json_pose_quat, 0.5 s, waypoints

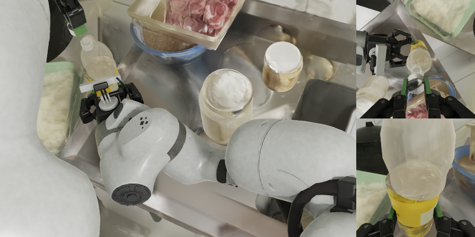R 402 461 84, 71 63 -31, 67 -75 1, 58. L 395 460 305, 0 0 -100, 57 82 0, 30. Camera -13 -6 891, 42 29 -86, 41 -91 -11
{"right": {"position": [0.402, 0.461, 0.084], "rotation": [0.208, -0.754, -0.290, -0.552], "gripper": 0.058}, "left": {"position": [0.395, 0.460, 0.305], "rotation": [0.002, 0.298, 0.955, 0.001], "gripper": 0.030}}

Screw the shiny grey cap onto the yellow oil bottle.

{"right": {"position": [0.402, 0.463, 0.079], "rotation": [0.206, -0.756, -0.286, -0.551], "gripper": 0.032}, "left": {"position": [0.398, 0.459, 0.304], "rotation": [0.002, 0.289, 0.957, 0.001], "gripper": 0.009}}
